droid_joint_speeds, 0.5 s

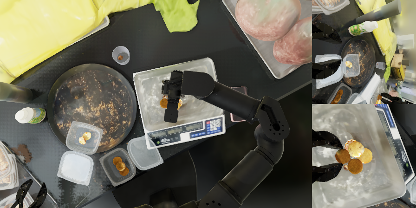R joints -77 -70 84 -109 11 -18 82, 392 -295 116, -2 0 -100, 54 84 -1, 37. L joints 36 22 57 -154 17 56 -73, 285 331 217, 62 -53 -57, -65 -76 0, 43. Camera 319 -188 1396, 5 -2 -100, -42 -91 0

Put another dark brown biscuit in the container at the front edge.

[-0.17, -0.06, -0.12, -0.17, -0.24, 0.10, 0.26, 0.71, 0.00, 0.00, 0.00, 0.00, 0.00, 0.00, 0.00, 0.59]
